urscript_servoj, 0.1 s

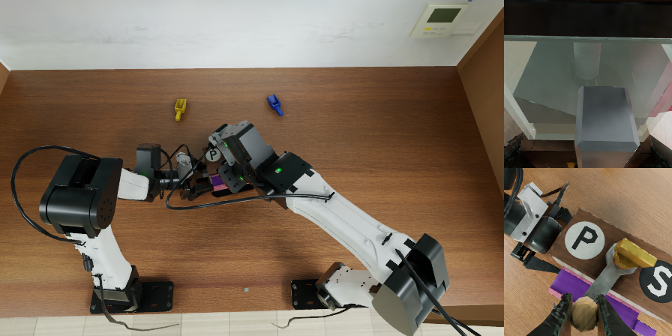R joints 42 78 64 -36 1 0, 280 3 213, 49 42 -76, 67 -74 2, 16. L joints -7 112 36 26 62 46, 320 67 41, 21 -91 -36, -97 -23 0, 64. Camera -46 -36 878, 43 -2 -90, -2 -100 2
servoj([0.7299, 1.3648, 1.1238, -0.6199, 0.0190, -0.0039]) # right
rq_move(211) # right
servoj([-0.1140, 1.9589, 0.6360, 0.4497, 1.0769, 0.8094]) # left
rq_move(81) # left

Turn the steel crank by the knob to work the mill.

servoj([0.7935, 1.4634, 1.2128, -0.6140, 0.0648, 0.0716]) # right
rq_move(230) # right
rq_move(191) # left
